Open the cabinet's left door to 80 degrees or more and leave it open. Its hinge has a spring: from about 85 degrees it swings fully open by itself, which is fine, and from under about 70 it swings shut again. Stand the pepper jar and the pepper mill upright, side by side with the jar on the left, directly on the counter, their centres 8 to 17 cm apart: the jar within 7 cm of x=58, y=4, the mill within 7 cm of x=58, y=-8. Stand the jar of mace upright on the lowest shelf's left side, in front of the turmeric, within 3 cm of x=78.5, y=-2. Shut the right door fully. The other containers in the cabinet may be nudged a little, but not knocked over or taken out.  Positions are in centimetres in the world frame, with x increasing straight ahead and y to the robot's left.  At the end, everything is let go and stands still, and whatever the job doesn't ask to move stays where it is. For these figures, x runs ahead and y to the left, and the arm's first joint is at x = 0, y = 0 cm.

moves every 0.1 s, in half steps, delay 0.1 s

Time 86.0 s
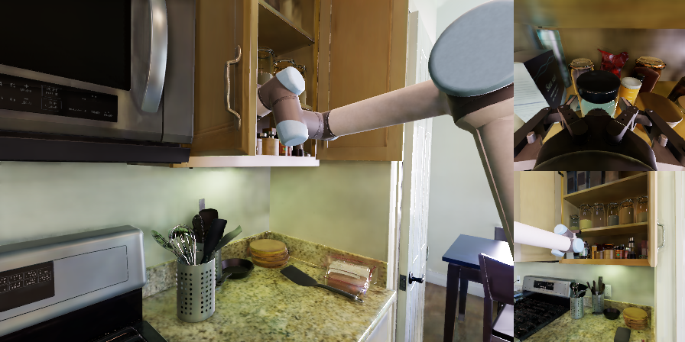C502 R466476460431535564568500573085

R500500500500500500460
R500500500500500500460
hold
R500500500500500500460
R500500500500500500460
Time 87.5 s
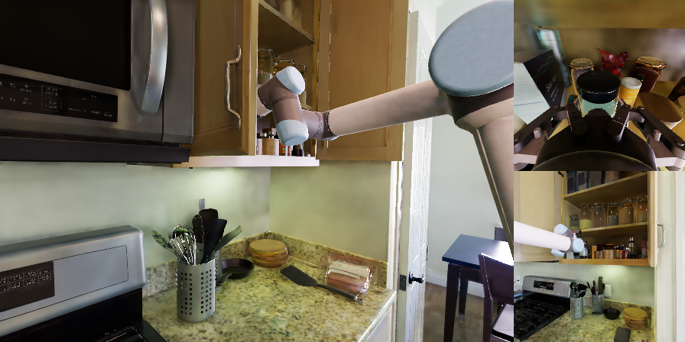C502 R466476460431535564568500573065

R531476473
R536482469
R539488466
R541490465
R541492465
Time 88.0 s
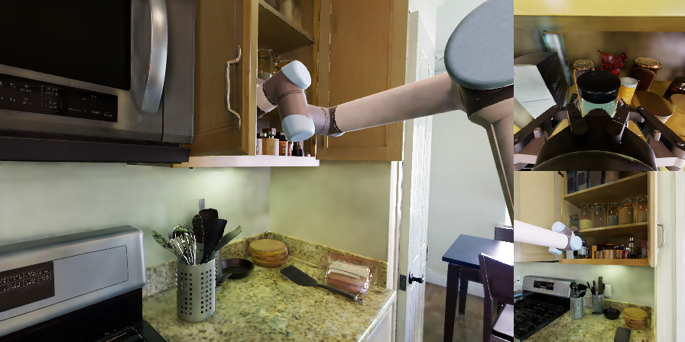C502 R471473456431535564568501573065

R541492465
R541492465
R541492465
R541494465
R543494464
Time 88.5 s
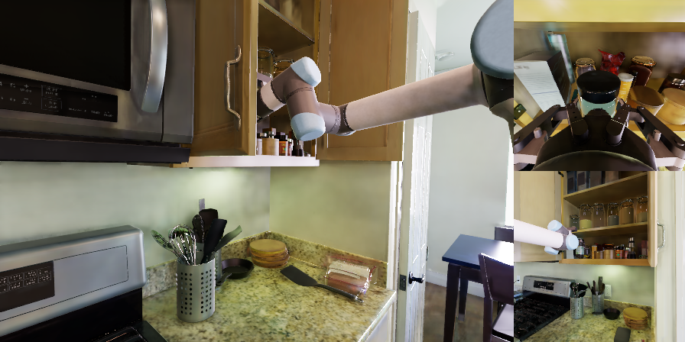C502 R476473451431535564568501573065

R543494464
R543494464
R541492465
R541492465
R541494465
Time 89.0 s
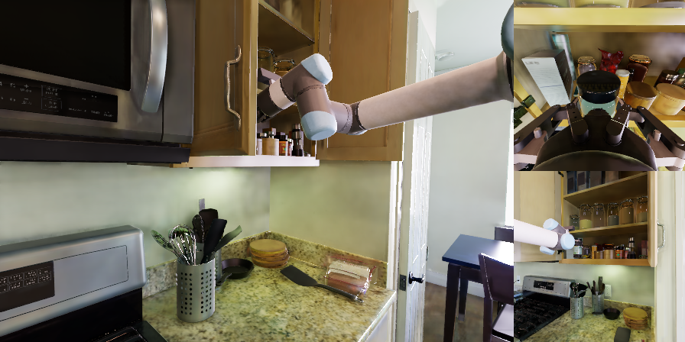C502 R481473446431535564568501573065

R541494465
R541494465
R541494465
R541494465
R541494465
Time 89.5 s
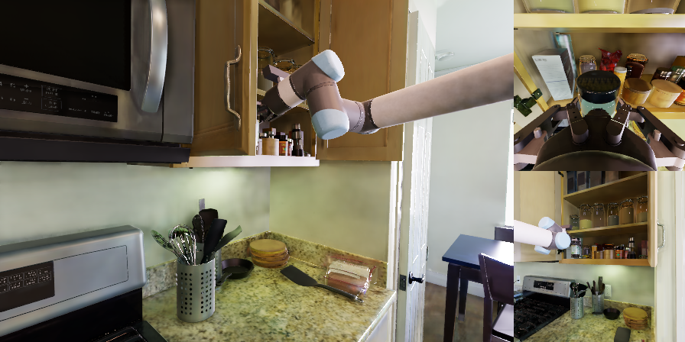C502 R486473441431535564568501573065

R541494465
R541496465
R541496465
R541496465
R541496465
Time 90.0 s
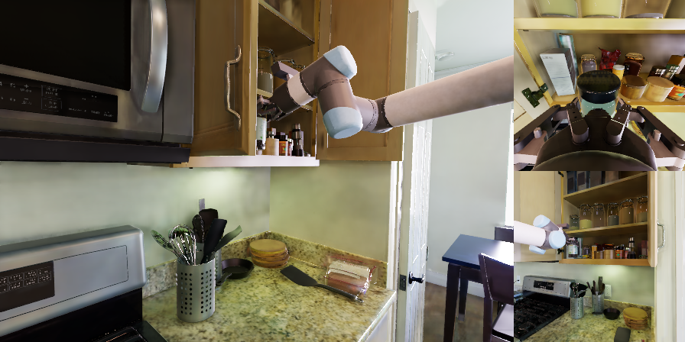C502 R492473436431535564568501573065

R541496465
R541496465
R541498465
R541498465
R541498465
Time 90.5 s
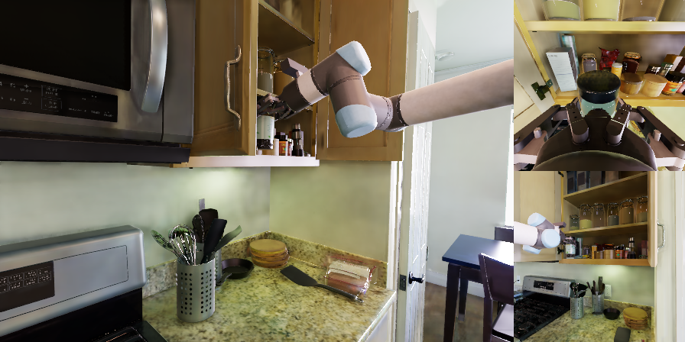C502 R497472431431535564568501573065

R533498472
R531498473
R528498476
R526498477
R527498478
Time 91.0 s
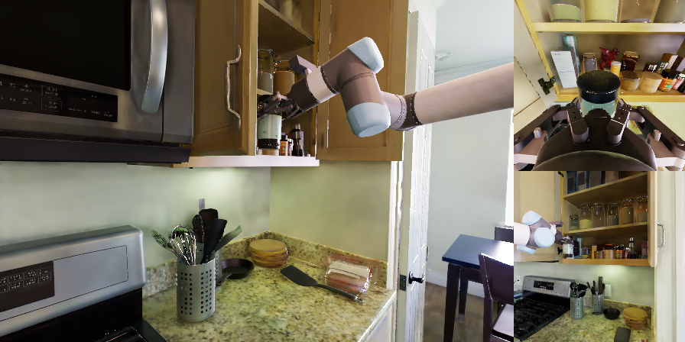C502 R502472427431535564568501573065

R525498479
R525496479
R523496482
R525490479
R528486476
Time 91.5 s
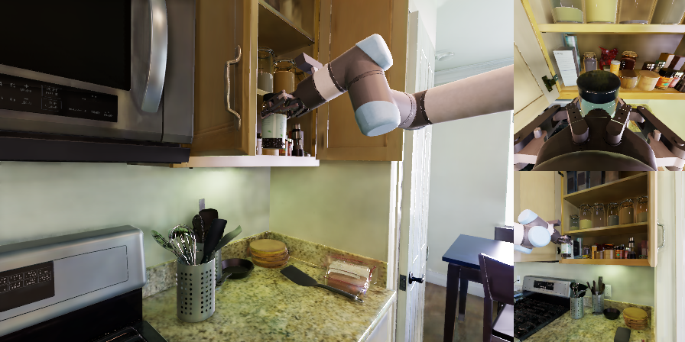C502 R505472424431535564568501573065

R530480475
R531474473
R525480479
R518484485
R511490490
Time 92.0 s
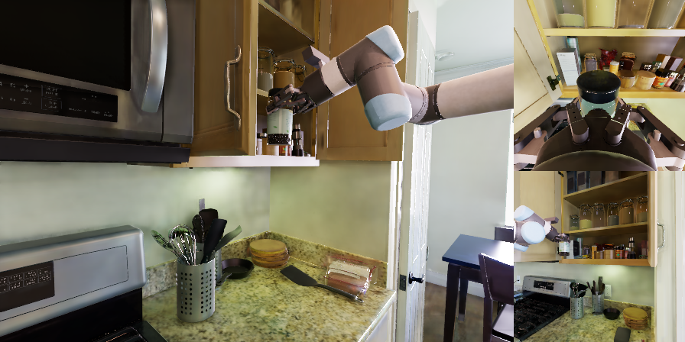C502 R508469421431535564568501573065

R508494493
R507498496
R506498498
R504498499
hold
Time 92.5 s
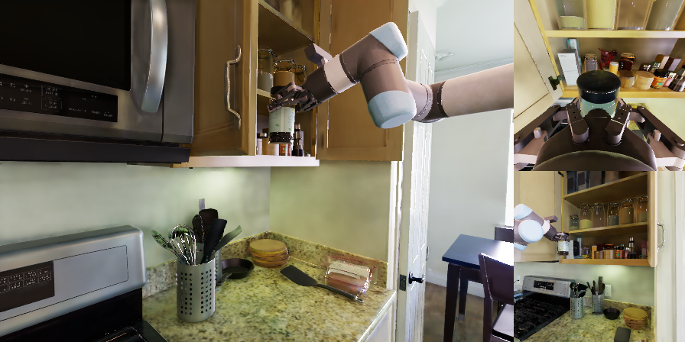C502 R509469420431535564568500573065

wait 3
R497506503
R492518513
R484538528
R474566547
R462594563
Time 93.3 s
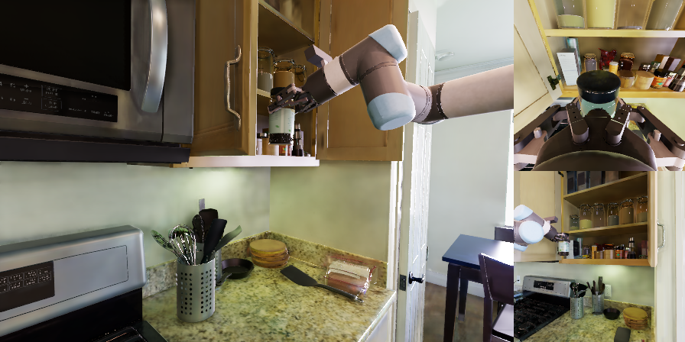C502 R509471422431534564568500573065

R455624579
R449654587
R446682590
R447708587
R451732580
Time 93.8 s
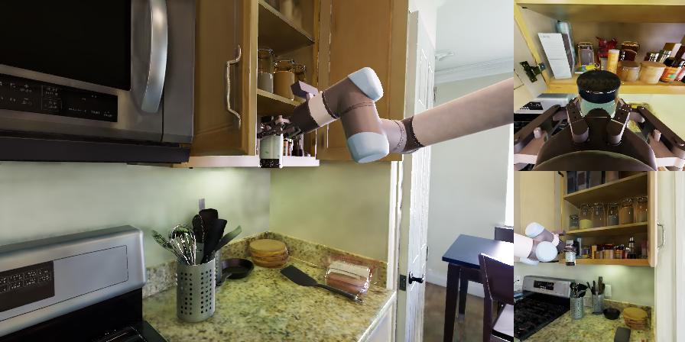C502 R503489433431534564568500573065

R457750567
R469698546
R475706532
R483716518
R491738503
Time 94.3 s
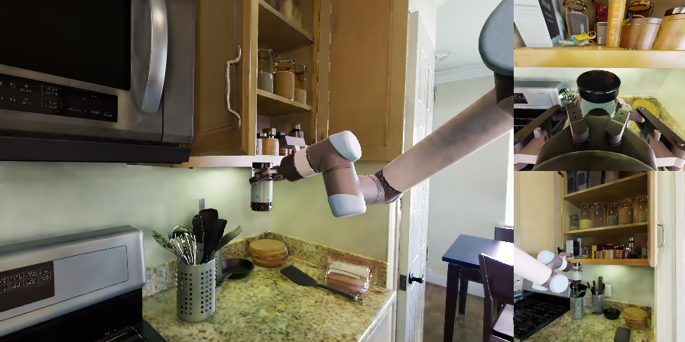C502 R497521442431534564568500573065

R500754487
R502700482
R512698466
R520692453
R528698438
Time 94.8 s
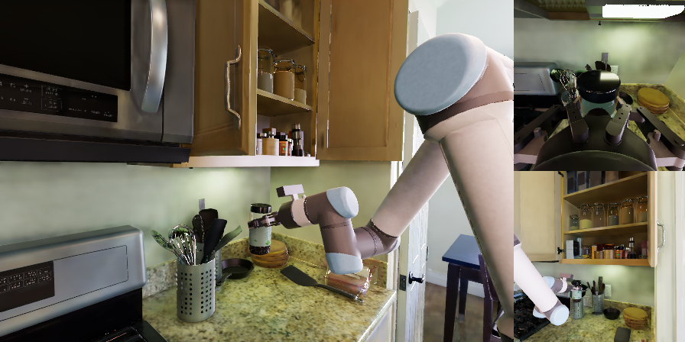C502 R497557441431534564568500573065

R536698425
R543688414
R547670406
R548648404
R547626406
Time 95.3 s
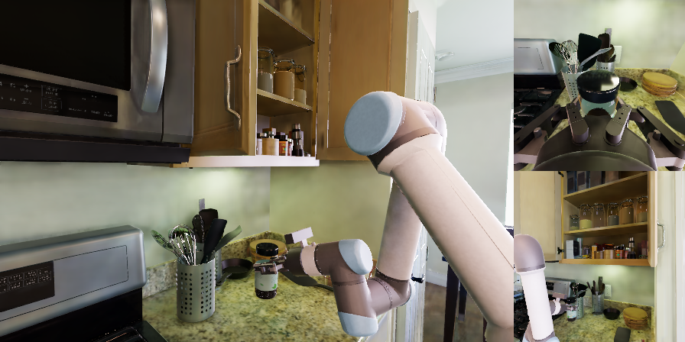C502 R503584430431534564568500573065

R543604414
R538582424
R531562437
R523544454
R513530470
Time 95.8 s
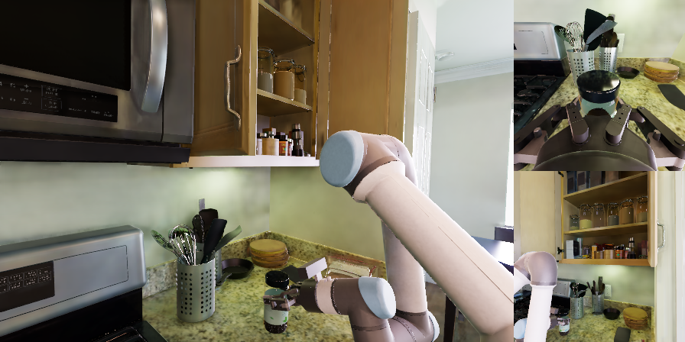C502 R509597419431534564568500573065

R506518481
R503512489
R502508493
R500506494
R499504496
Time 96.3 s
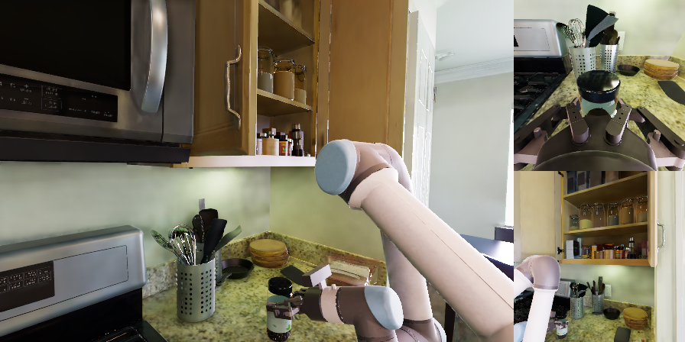C502 R510599417431534564568500573065

R499502496
hold
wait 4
R494500508
R489502512
R486502515
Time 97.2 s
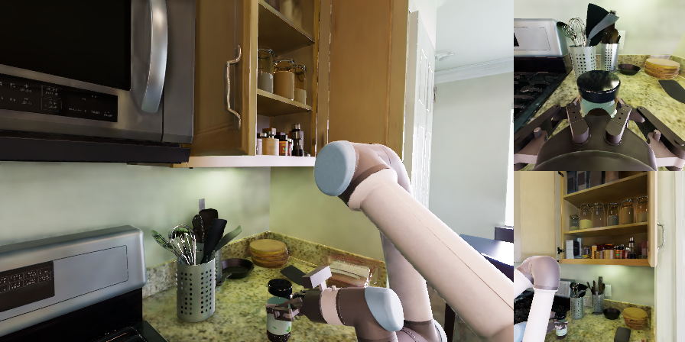C502 R510600416431535564568500573065

R482500516
R483500518
R483498518
R484496516
R484498516
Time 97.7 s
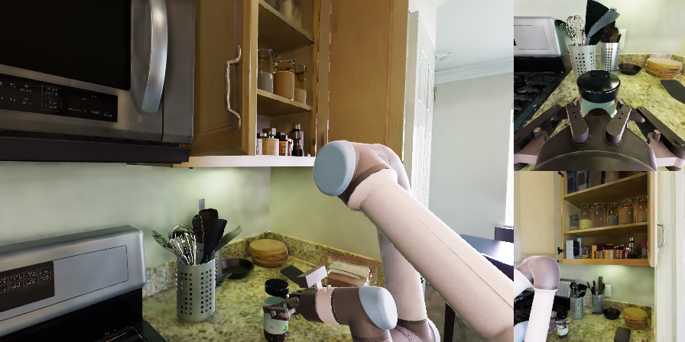C502 R508601418431535564568501573065

R485498513
R487500513
R489500512
R489500512
R491502510
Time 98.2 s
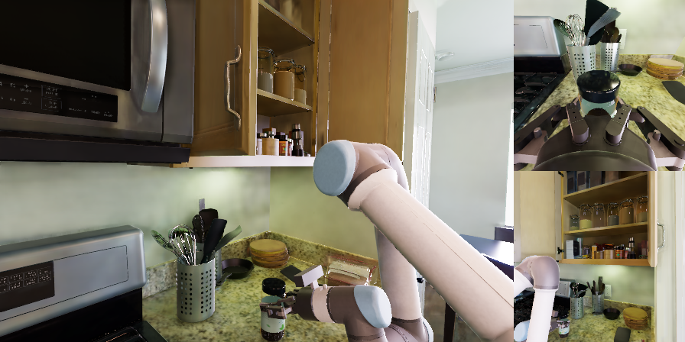C502 R506601420431535564568500573065

R492502509
R494504506
R496506506
R497508503
R497508503
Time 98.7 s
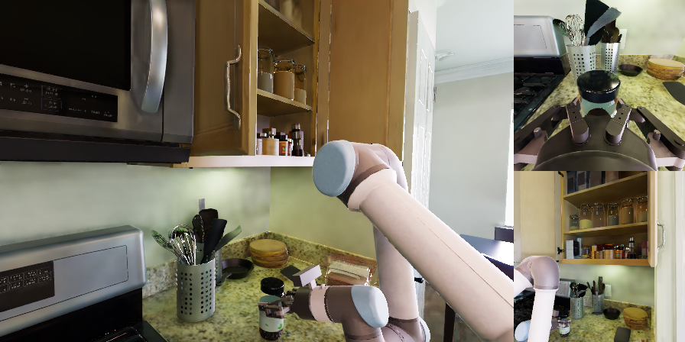C502 R505601421431535564568500573065

R497508503
R497508503
R499508503
R499508503
R499508503
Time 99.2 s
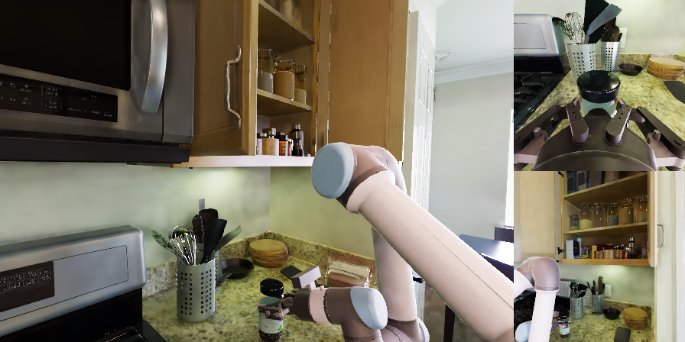C502 R505603421431535564568500573065

R499508503
R499506503
R499504503
hold
hold
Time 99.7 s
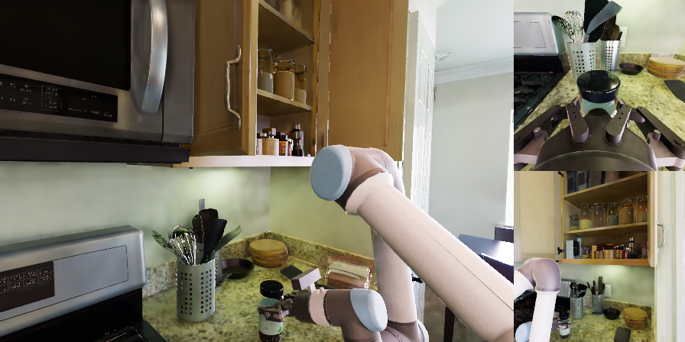C502 R505604421431535564568500573065

hold
R498500501502500499520
R498500501500500500520
R500500500500500500520
R500500500500500500520
R500500500500500500514
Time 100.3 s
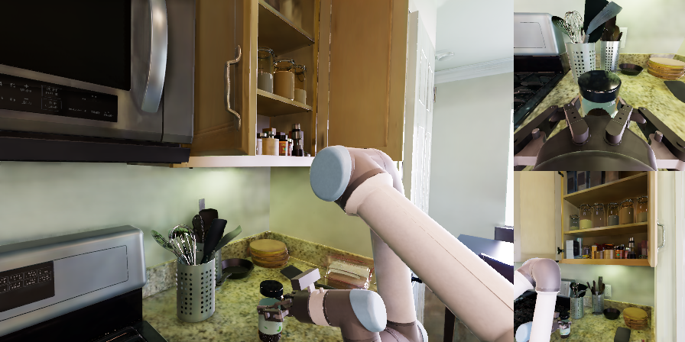C502 R505604421431534564568500573084

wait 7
R506494494
R511486490
R518478484
R521470482
R523466482
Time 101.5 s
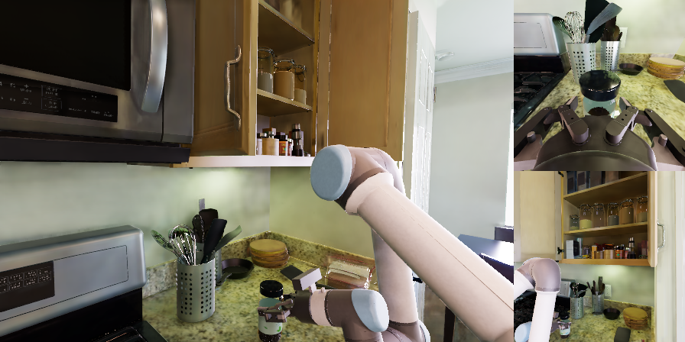C502 R506603420431535564568500573085

R523462482
R523460482
R521458482
R520456485
R518454485
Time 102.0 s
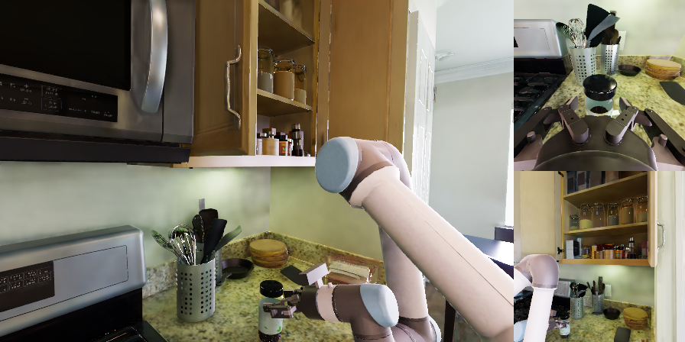C502 R509598417431535564568500573085

R517454488
R515454489
R514452491
R514452491
R514452491
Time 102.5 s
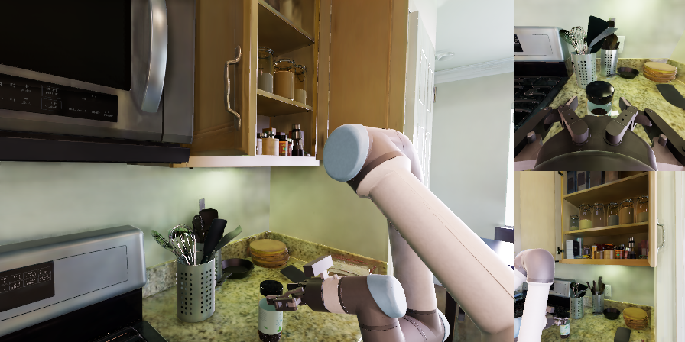C502 R511592415431535564568500573085

R514452491
R514454491
R514454491
R510464492
R509474495
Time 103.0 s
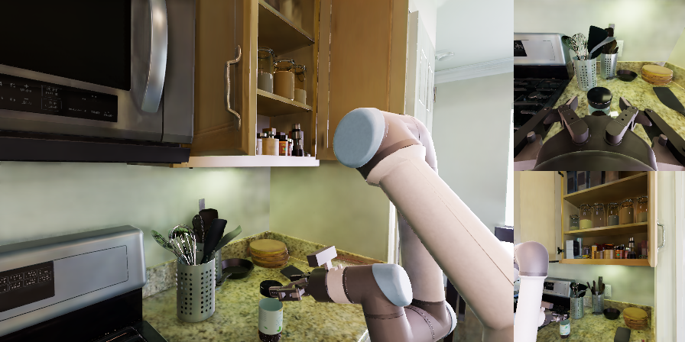C502 R513585414431535564568500573085

R506482498
R504488499
R503492501
R503494501
R503496501
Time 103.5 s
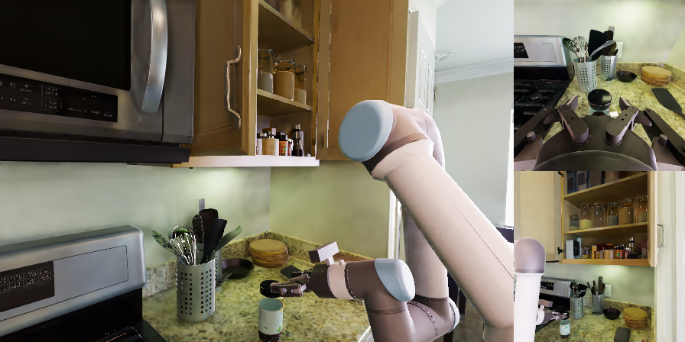C502 R513583413431535564568500573085

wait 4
R499500504
R498498518
R494496538500502500500
R491490566
R488484597499504498500
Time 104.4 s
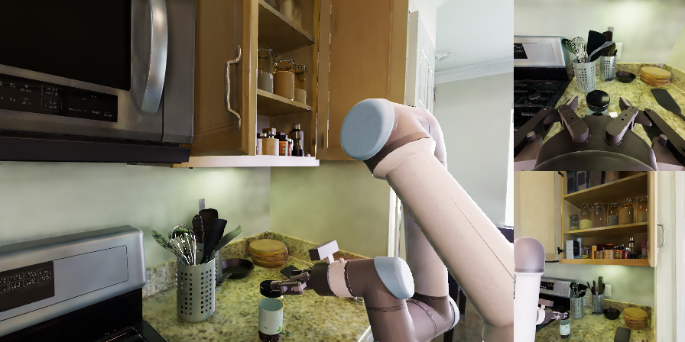C502 R513583415431534564568500573085

R487474625499506498500
R490462653499508496500
R494446677499510496500
R500426696499510496500
R510404712499512498500
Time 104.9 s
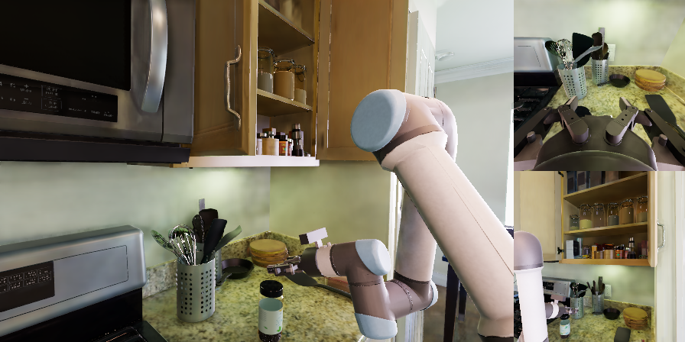C502 R512578437435536566571500570085

R522382723497512499500
R536358726497512499500
R533384674497510499500
R545364671497510499500
R557344669499510498500
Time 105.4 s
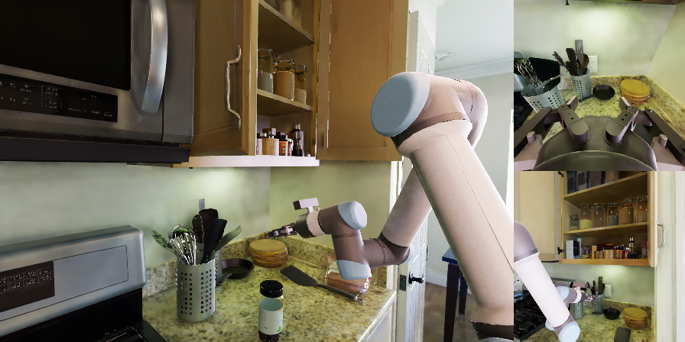C502 R516561468439538570575500566085

R571314674499512498500
R560346636499510498500
R571326630499510498500
R582310620497510499500
R596286616497510499500
